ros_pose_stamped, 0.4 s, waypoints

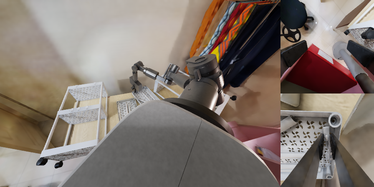R 496 -581 33, -1 0 -100, 95 -30 -1, 13. L 489 419 280, 5 -1 -100, 1 -100 1, 94. Base. Head -53 52. Camera 36 -49 843, 39 -51 -77, -80 -60 0
right_pose: {position: {x: 0.4962, y: -0.5812, z: 0.0326}, orientation: {x: -0.805, y: -0.593, z: 0.004, w: 0.000}}
right_gripper: {position: 0.0131}
left_pose: {position: {x: 0.4886, y: 0.4194, z: 0.2795}, orientation: {x: 1.000, y: 0.004, z: 0.023, w: 0.006}}
left_gripper: {position: 0.0937}
base: {forward: 0.0000, left: 0.0000, turn_left: 0.000}
head: {pan: -0.931, tilt: 0.900}

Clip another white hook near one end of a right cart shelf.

right_pose: {position: {x: 0.4962, y: -0.5811, z: 0.0328}, orientation: {x: -0.805, y: -0.594, z: 0.006, w: 0.001}}
right_gripper: {position: 0.0000}
left_pose: {position: {x: 0.4887, y: 0.4189, z: 0.2794}, orientation: {x: 1.000, y: 0.004, z: 0.023, w: 0.006}}
base: {forward: 0.0000, left: 0.0000, turn_left: 0.001}
